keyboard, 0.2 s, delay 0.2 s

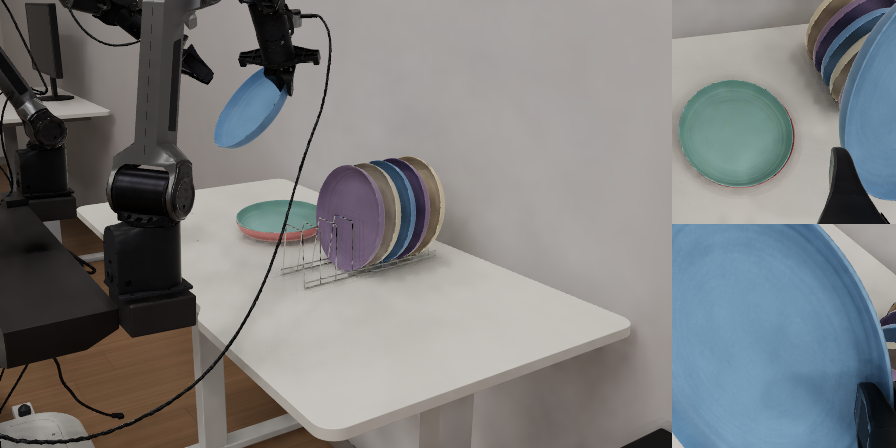R -90 157 1383, 15 81 57, 98 -3 -20, 4. L -261 147 1515, 78 62 -3, 18 -26 -95, 33. Camera 498, 0 29 96, 100 0 0

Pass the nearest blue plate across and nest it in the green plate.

R> x4 L> d14 f11 w1 l1 x1
